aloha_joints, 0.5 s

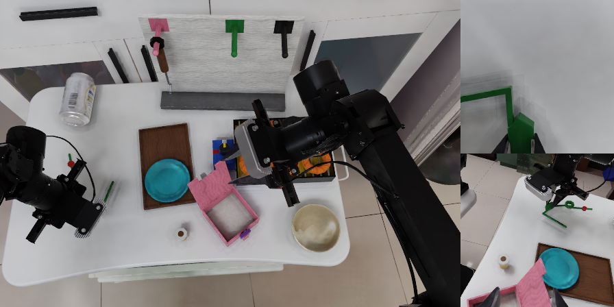R joints 25 118 128 -78 -60 -76, 349 9 222, -21 85 -49, 94 31 12, 37. L joints 8 100 84 -67 7 127, 326 325 36, -4 -16 -99, -90 44 -4, 18. Camera 158 12 761, 38 0 -93, 1 -100 0
[0.142, 1.751, 1.465, -1.174, 0.129, 2.212, 0.20, 0.438, 2.058, 2.237, -1.354, -1.047, -1.331, 0.43]

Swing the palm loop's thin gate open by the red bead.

[0.156, 1.807, 1.463, -1.175, 0.151, 2.218, 0.00, 0.438, 2.058, 2.237, -1.354, -1.047, -1.331, 0.43]
